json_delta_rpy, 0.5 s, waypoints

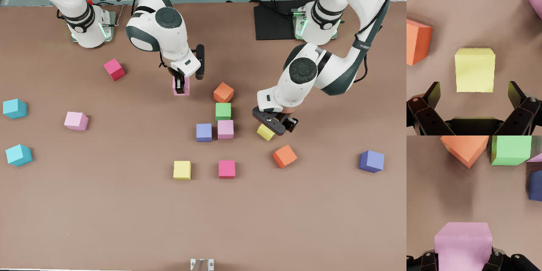R 329 -75 121, 0 0 -100, 100 2 0, 57. L 478 274 96, 0 0 -100, -66 -75 0, 88. Camera 855 42 1027, -33 -3 -94, -1 100 -3

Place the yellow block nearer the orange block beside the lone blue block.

{"right": {"position": {"x": 3.4, "y": 7.9, "z": -34.4}, "rotation": {"roll": -0.1, "pitch": -0.1, "yaw": 0.0}, "grip": 0.19}, "left": {"position": {"x": 8.8, "y": -5.8, "z": -38.2}, "rotation": {"roll": -0.1, "pitch": 0.2, "yaw": 0.0}}}
